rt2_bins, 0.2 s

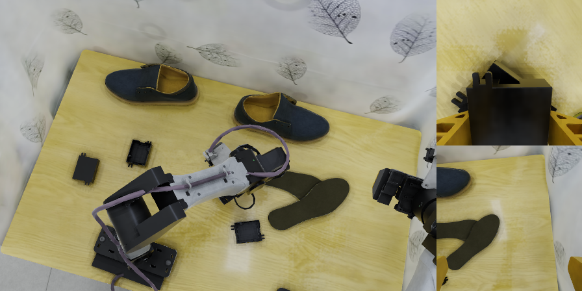R 274 -274 315, 48 0 -88, -1 -100 -1, 94. L 237 58 35, 11 18 -98, 83 -56 -1, 52. Camera 29 23 1051, 27 9 -96, 32 -95 0

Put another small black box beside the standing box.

0 128 128 128 128 128 128 0 128 128 128 128 128 128 223
